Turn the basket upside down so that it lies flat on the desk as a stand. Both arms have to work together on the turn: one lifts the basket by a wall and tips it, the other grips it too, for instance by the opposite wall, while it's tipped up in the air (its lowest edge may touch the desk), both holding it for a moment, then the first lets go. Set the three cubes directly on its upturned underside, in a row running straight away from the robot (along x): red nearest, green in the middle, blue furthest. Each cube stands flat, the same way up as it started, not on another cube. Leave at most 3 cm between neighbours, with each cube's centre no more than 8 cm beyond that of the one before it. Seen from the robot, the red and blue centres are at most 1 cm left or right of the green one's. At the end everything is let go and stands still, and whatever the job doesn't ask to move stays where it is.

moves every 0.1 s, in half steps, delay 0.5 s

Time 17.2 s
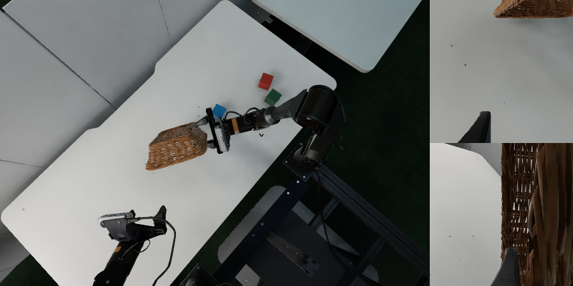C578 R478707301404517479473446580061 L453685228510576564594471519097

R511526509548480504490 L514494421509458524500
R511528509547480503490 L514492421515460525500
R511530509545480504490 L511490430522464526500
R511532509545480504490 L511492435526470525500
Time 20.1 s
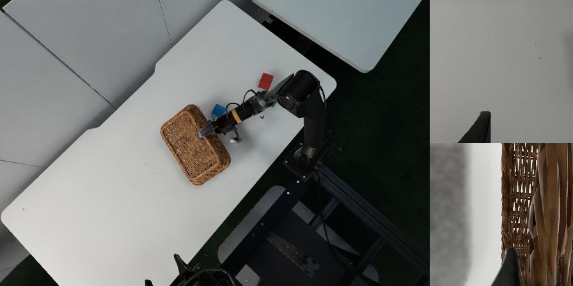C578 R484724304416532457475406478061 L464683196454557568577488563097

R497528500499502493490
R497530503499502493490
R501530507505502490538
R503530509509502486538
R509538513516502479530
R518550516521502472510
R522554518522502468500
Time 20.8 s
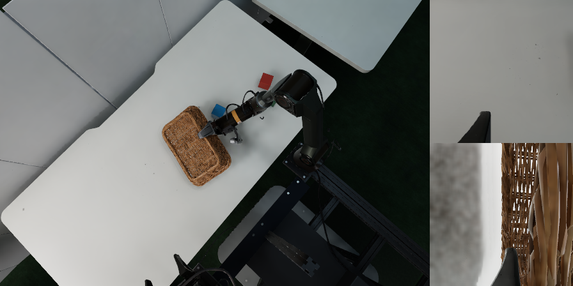C578 R485727304417534456472406481061 L464683196454557568577488563097

R526556516522500465500
R533542518519500471500
R540526523515500478500
R546514528512500483500
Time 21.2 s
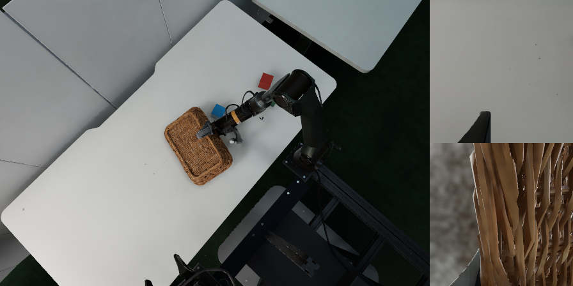C578 R485732306419542459465409477097 L464683196454557568577488563097

R553510530509500483500
R552488526501510483500
R547464521494518481500
R539446518494530481500
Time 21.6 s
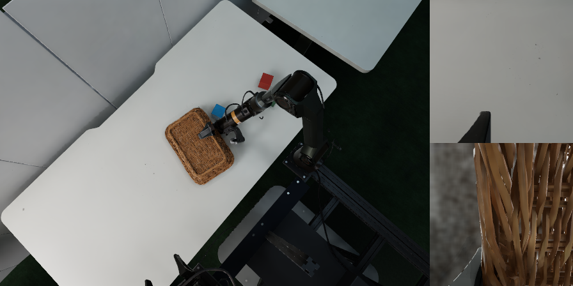C578 R489738308426556464453417469097 L464683196454557568577488563097

R533442521496538481500
R529460525511542482487
R525476529520542484487
R520490530529540481493
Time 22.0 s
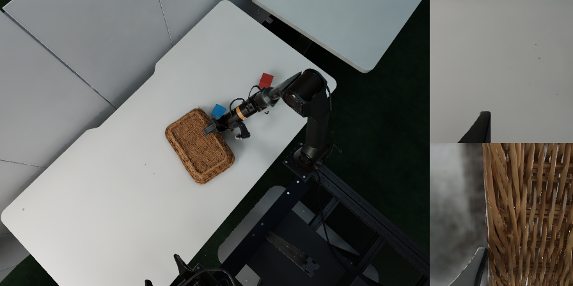C578 R495735313427560467448420471097 L464683196454557568577488563097

R519496537533540480500
R518500540532538476500
R523504542533536471500
R524508543528536466500
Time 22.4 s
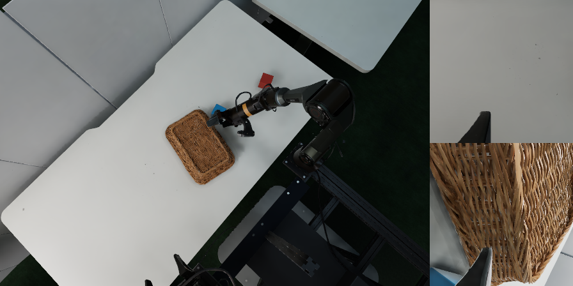C578 R498724316426564483439424480086 L464683196454557568577488563097

R524508543524536461500
R520504545514538459500
R520502542506536459500
R523510533494534456500
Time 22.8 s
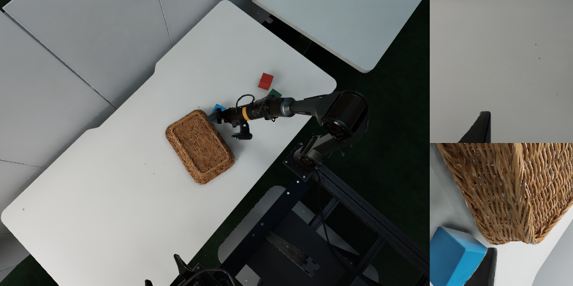C578 R499723322433573511426435482085 L464683196454557568577488563097

R525516523486532456500
R525518518477530458500
R525518515473530462500
R524520511466528466500
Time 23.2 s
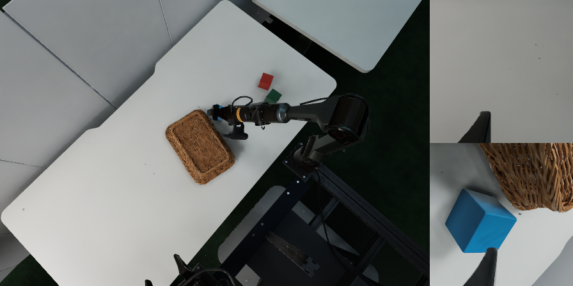C578 R500722329447580528415448490085 L464683196454557568577488563097

R525520509463528469500
R525520506458524473500
R523520504456520476500
R521522499451518480500
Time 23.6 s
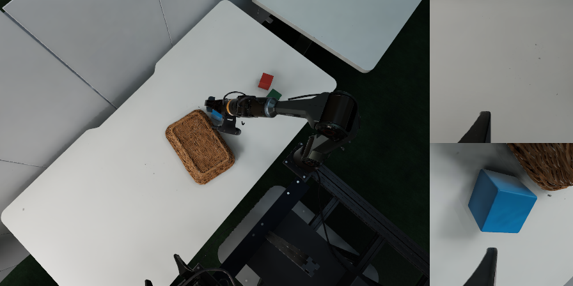C578 R500723334470592526407466513085 L464683196454557568577488563097

R519524496451516483500
R517518489464510487500
R516516485472504491500
R515516484479500492500
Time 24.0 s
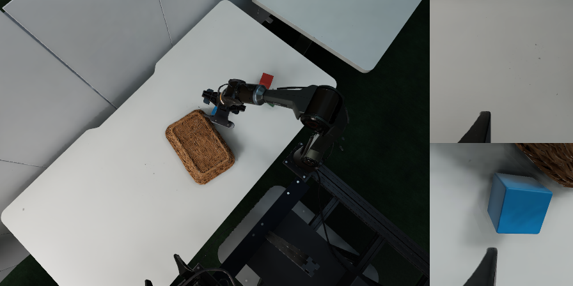C578 R501726338481597513407478531085 L464683196454557568577488563097

R512518483480500494500
R513520485480500494500
R513520485480500494500
R512514483483500494500
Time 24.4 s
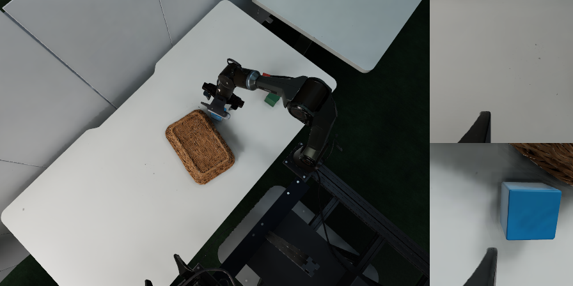C578 R502729340485599497410488543085 L464683196454557568577488563097

R512506483488498493500
R512502483490496493500
R512500483492496494500
R512502483492496494500
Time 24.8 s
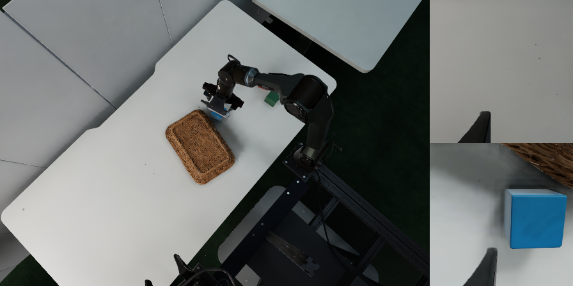C578 R502733340485598490411491545085 L464683196454557568577488563097

R512502483492496494500
R512502486492498494500
R507500490494498497500
R502500496
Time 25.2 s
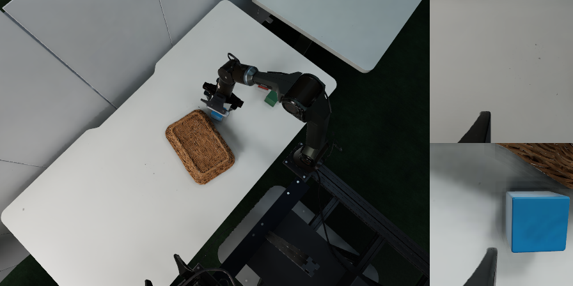C578 R502733340485598489412492546085 L464683196454557568577488563097

R500500500
hold
hold
hold
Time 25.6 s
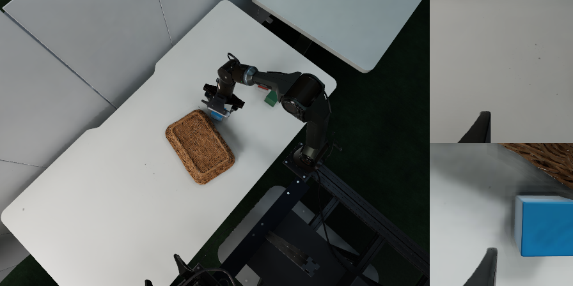C578 R504734338488598485411496545085 L464683196454557568577488563097

hold
R496516501
R490534504500502500500
R486556505
R480570508504504502500
R479572506506504503500
R482568501
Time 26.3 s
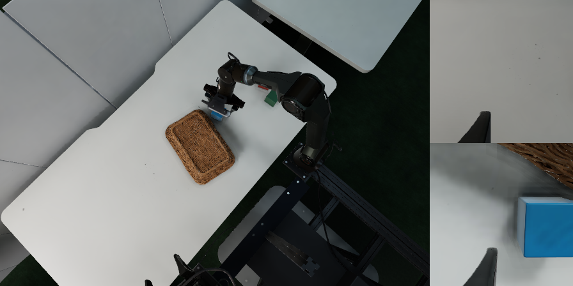C578 R504734338488598484411496545085 L464683196454557568577488563097

R489554494
R493542490
R497526491500500500460
R497514494500498500460
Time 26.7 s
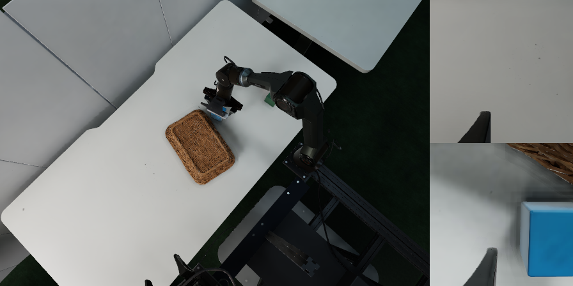C578 R502745339488598484411497546085 L464683196454557568577488563097

R499508493501498501460
R497504494501498501460
R499504496501500501460
R500504494500500500460
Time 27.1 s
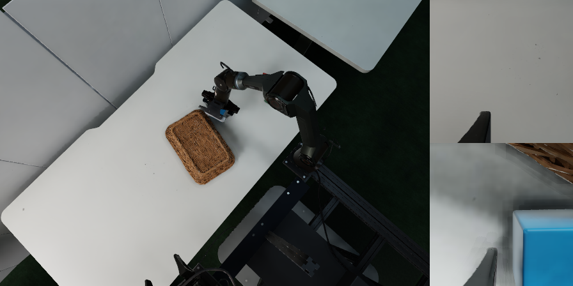C578 R501751339488598485412497547061 L464683196454557568577488563097

R500504494500500500460
R499484493
R499464493500502500490
R492430488500514500490
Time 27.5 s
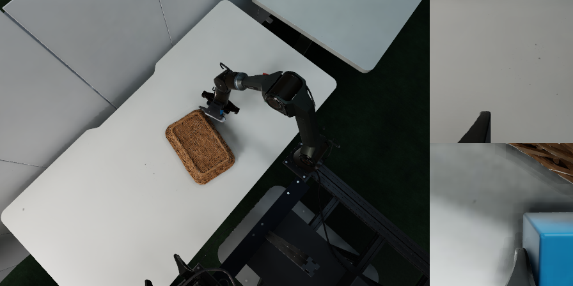C578 R501752339488598484412497547048 L464683196454557568577488563097

R485402487500526500490
R481400482500538500490
R477408481500544500490
R472426482500548500490
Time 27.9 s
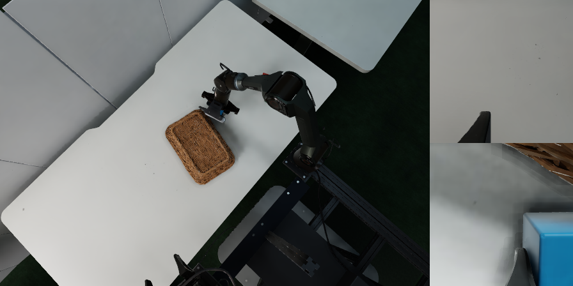C578 R501751338488598485411496546048 L464683196454557568577488563097

R472438482500550500490
R471448483501552501490
R471454483501552501490
R471458486501550501490
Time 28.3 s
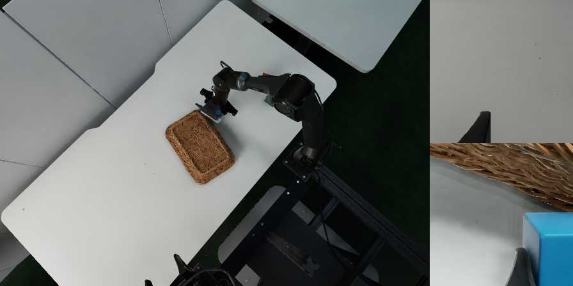C578 R498738334485598486421497561048 L464683196454557568577488563097

R469460488503550503490
R466464488503552503490
R466464488504552504490
R466468488504552504490
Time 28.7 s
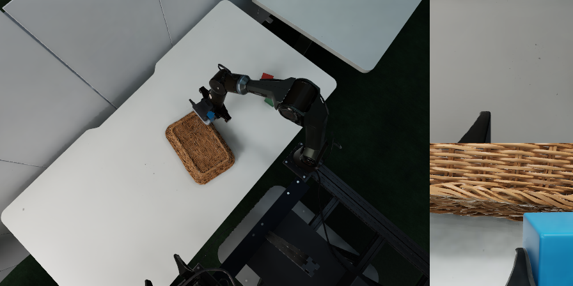C578 R494732329482598489441498581048 L464683196454557568577488563097

R462468489504552504490
R459468492505552506490
R459470492505552506490
R461474490505552506490
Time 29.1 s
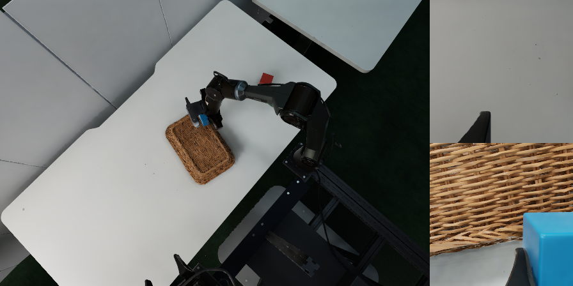C578 R492730324482598493466501594048 L464683196454557568577488563097

R461476490505552506490
R462480489504552504490
R462484489504552504490
R465486489503552503490
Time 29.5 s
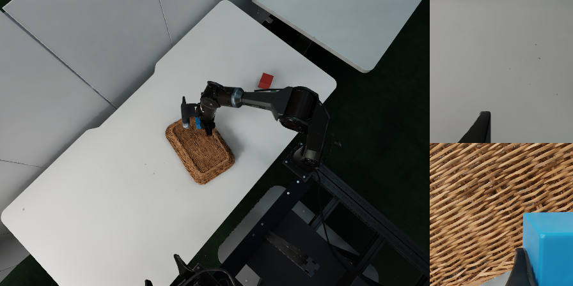C578 R488727319482598499493500600048 L464683196454557568577488563097

R466488488503552503490
R468492489503550503490
R471494492503546503490
R476492498504536502490
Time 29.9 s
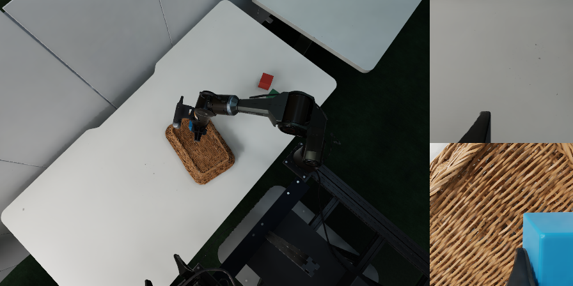C578 R483726315481598505522499598048 L464683196454557568577488563097

R481496504504526502490
R486498508504520502490
R487500509504516502490
R484500509504514502490
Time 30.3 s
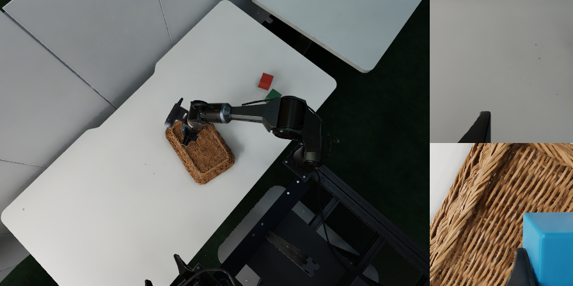C578 R478727310483598510547499588048 L464683196454557568577488563097

R483500508504512502490
R484498509506510503490
R488492511506508503490
R490488512506504503490
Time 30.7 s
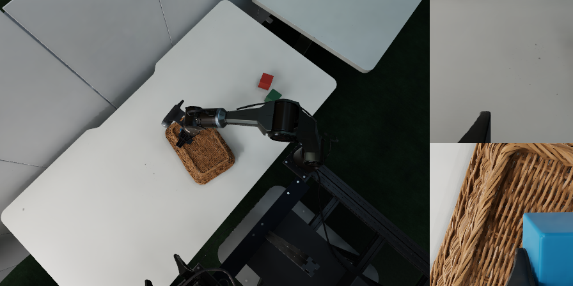C578 R477729308485598512558499582048 L464683196454557568577488563097

R490486512504502504490
R490486512
R488484514504500504490
R490486512
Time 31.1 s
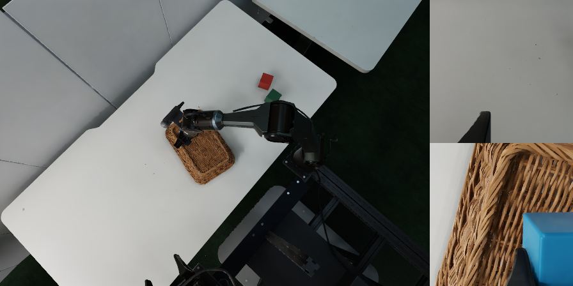C578 R476731307487598513562498578048 L464683196454557568577488563097

R495490510
R501496507
R501498504
hold
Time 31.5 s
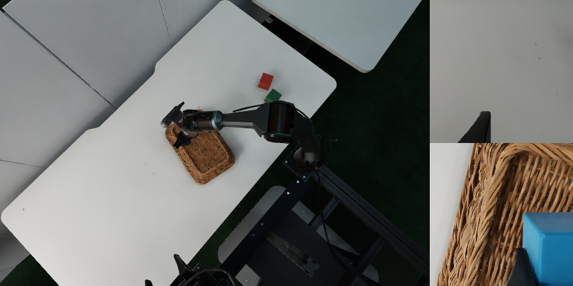C578 R476730308486598513562498578048 L464683196454557568577488563097

R501508501
R501518501
R501524501
R501528501
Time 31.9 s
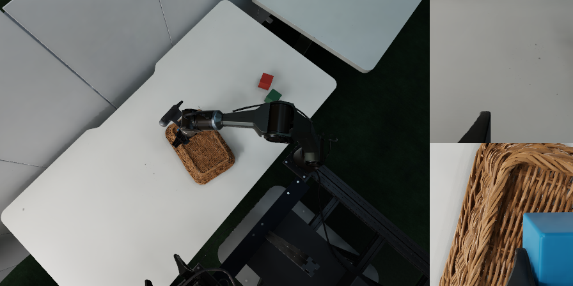C578 R474730309485598515562498578048 L464683196454557568577488563097

R503526500500500497527
R503520500500500497527
R503514500499500499523
R503514497499500499505
R501512499
R503512497
R503512497
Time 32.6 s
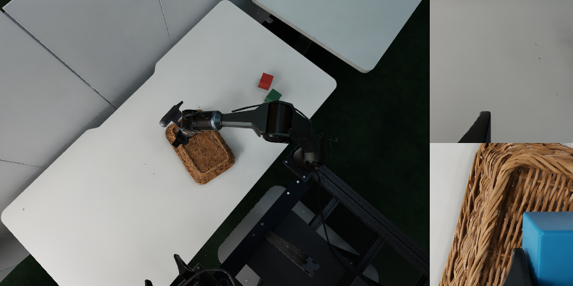C578 R474732309485598515562498578069 L464683196454557568577488563097

R504484499
R507458499
R523418504
R532382508
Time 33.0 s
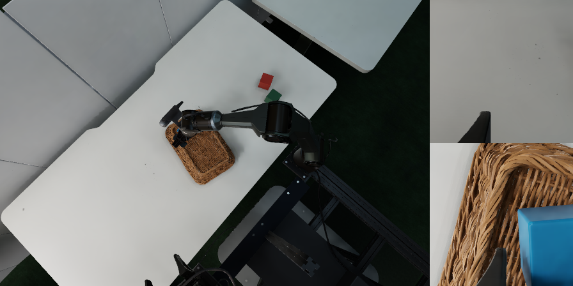C578 R474732309485598515562498578074 L464683196454557568577488563097

R545382513
R553400516
R564428519500500500500
R574450521
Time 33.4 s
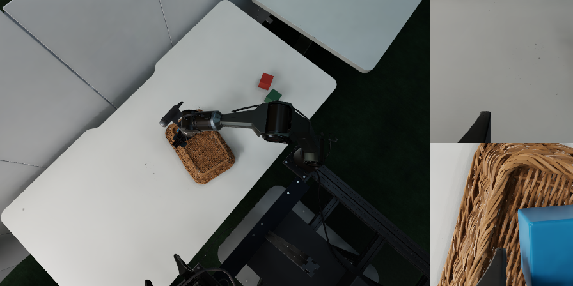C578 R475729309485598515563497578074 L464683196454557568577488563097

R581468522499498496510
R584476525499498496510
R585484527500498497506
R584490525
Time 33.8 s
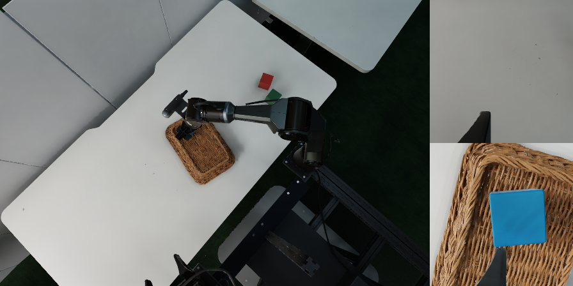C578 R482712313484597516563498577074 L464683196454557568577488563097

R580498527
R575502528
R575506528
R573508528
